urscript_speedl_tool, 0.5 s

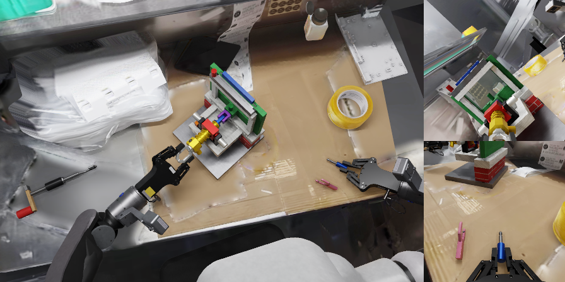R 349 1085 275, -84 34 42, 45 0 89, 11. L -67 986 282, 72 -2 70, 51 70 -51, 32. Camera 1099, 0 95 30, 100 0 0

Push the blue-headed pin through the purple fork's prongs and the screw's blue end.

speedl(in_tool([0.092, -0.012, 0.055, 0.30, -0.04, -0.31]), a=5) # right
rq_move(255) # right
speedl(in_tool([0.000, 0.000, 0.000, 0.00, 0.00, 0.00]), a=5) # left
rq_move(255) # left
